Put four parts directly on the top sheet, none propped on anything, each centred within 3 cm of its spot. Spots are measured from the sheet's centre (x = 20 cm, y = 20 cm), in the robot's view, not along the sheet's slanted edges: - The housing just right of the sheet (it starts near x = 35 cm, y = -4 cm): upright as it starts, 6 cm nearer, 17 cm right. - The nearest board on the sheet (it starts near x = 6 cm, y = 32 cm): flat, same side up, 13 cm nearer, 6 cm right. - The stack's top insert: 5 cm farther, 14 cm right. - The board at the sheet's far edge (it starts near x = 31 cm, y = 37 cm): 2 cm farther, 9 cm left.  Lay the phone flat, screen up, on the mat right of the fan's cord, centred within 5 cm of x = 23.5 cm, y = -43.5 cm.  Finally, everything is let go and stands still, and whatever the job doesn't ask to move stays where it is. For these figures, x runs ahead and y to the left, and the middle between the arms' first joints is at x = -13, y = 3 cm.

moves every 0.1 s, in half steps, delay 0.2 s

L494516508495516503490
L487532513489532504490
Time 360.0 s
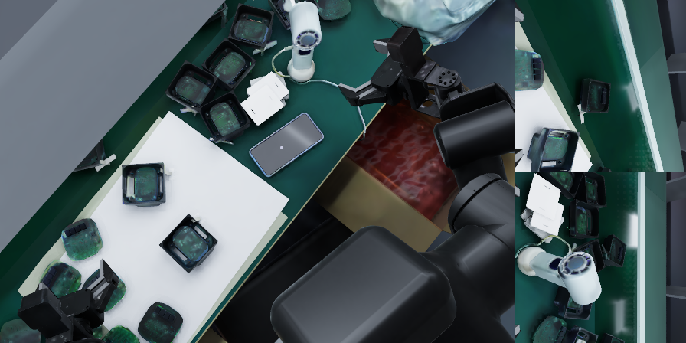C578 R550715349435556551561500579107e617709253 L422719251471559575593499537107e489706154

L481546510482546506492
L480548512478554508500
L480548509477556509500
L480544512478556510500
L481544510477556509500
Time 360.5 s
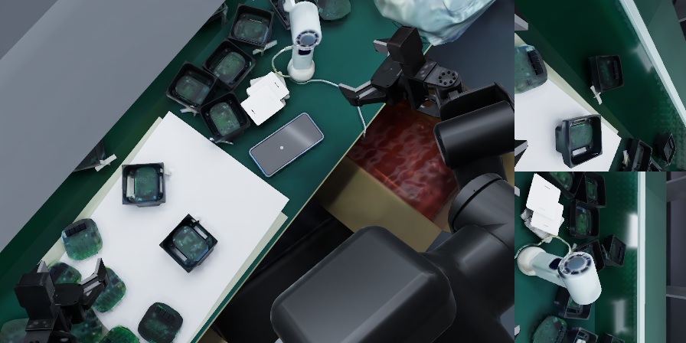C578 R550715349435556551561500579107e617709253 L419726254495567574600506500097e470696148

L481542510478556508500
L478538510480558509500
L478538510478556510500
L477540512478556510500
L478538513480556509500
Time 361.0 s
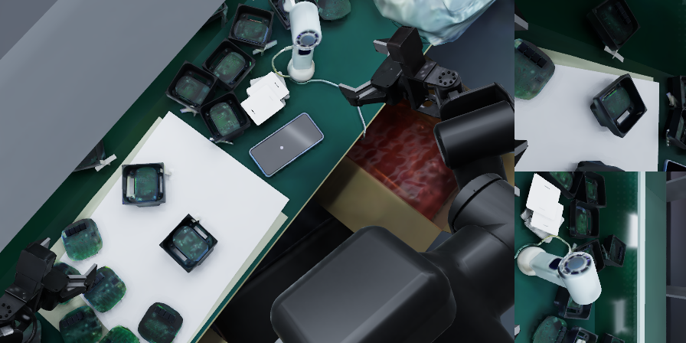C578 R550715349435556551561500579107e617709253 L416735257523578558588509453097e447682152

L473540517480556509500
L474540522482554509500
L478532523488540505500
L482522519492524504500
L490512509496512502500
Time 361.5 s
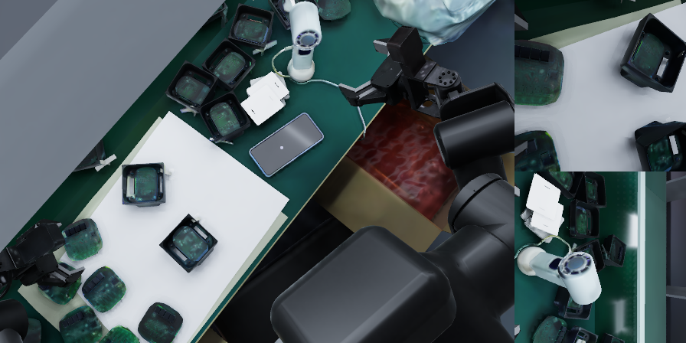C578 R550715349435556551561500579107e617709253 L411747260538590523549502413097e435683175

L496504505
hold
hold
hold
hold
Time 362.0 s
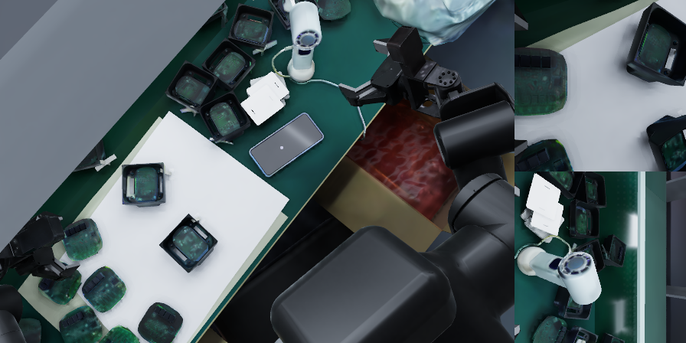C578 R550715349435556551561500579107e617709253 L409749262539590518542500409097e434685183

L503522505
L504542511
L509552510
L511550509
L509538505
L507526504
L500512503500500500470
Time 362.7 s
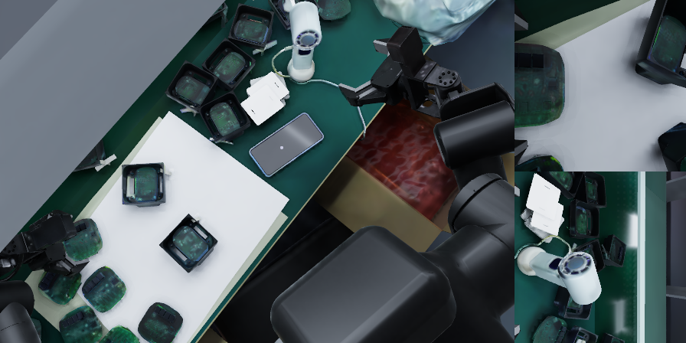C578 R550715349435556551561500579107e617709253 L411759263539591517541500409097e436688188

L502504501500500500470
L499500502502498501477
L500500500502500501491
L498500499500500500491
L498500499500500500491
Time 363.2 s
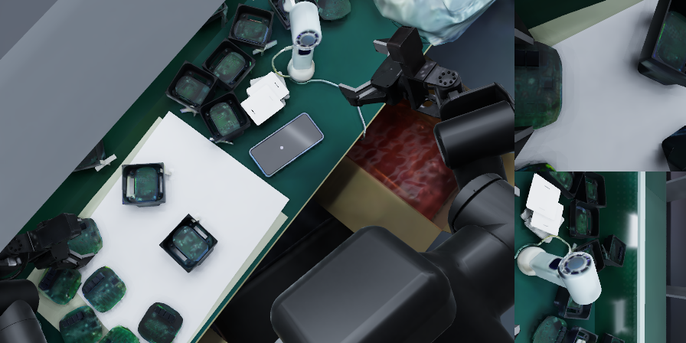C578 R550715349435556551561500579107e617709253 L411762264539591518542500409076e437688189

L500482500
L503464500
L504452501
L508454499
L508474499
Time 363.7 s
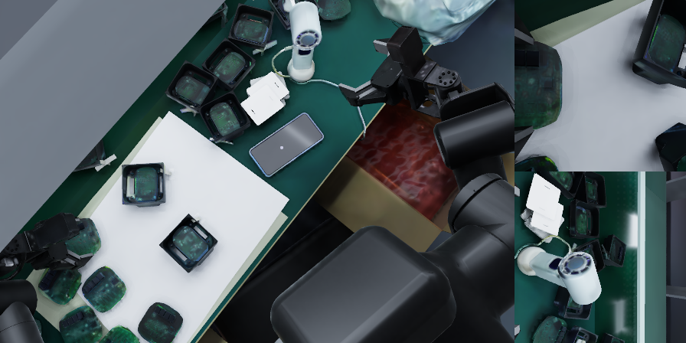C578 R550715349435556551561500579107e617709253 L412759264539591517542500409076e436688187

L503490500
hold
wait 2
L521498497500494500490
L542498493500490500490
L582502485500478500490
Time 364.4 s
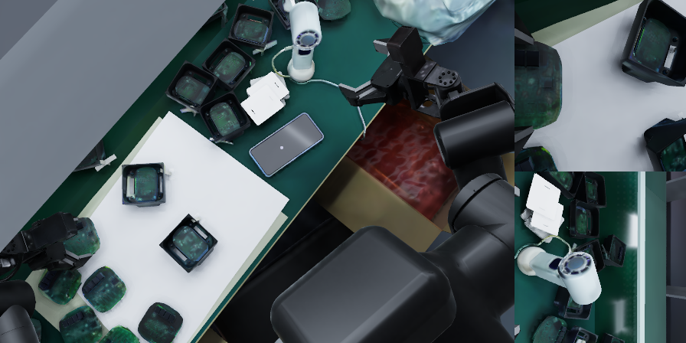C578 R550715349435556551561500579107e617709253 L413753264538591518543500410076e436687182

L610502480500466500490
L613516477498472499490
L598526480500476497490
L557534488501486498490
L531536494500496500490
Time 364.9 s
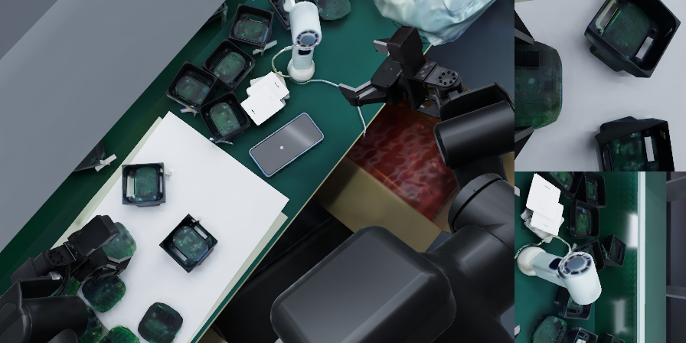C578 R550715349435556551561500579107e617709253 L433755261532591527563500422076e442688167

L507530498
L504524498
L501514498500498500520
L500506500500500500520
L500502500500500500515
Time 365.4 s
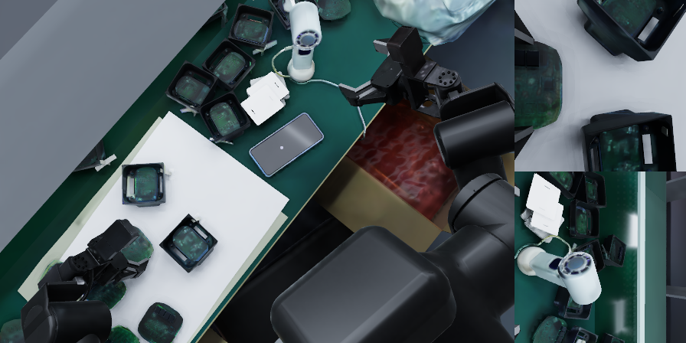C578 R550715349435556551561500579107e617709253 L439761259531591528566500425077e445690165

hold
hold
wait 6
L500482500
L500464500
L504436493500498500500
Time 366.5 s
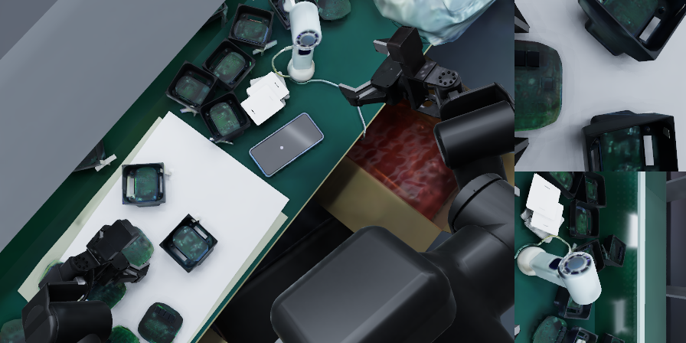C578 R550715349435556551561500579107e617709253 L439761259531591528567500425094e446690164

L507422482500494500500
L517438454500490503500
L528462429499488502500
L542488400496482502500
L546500385496478502500
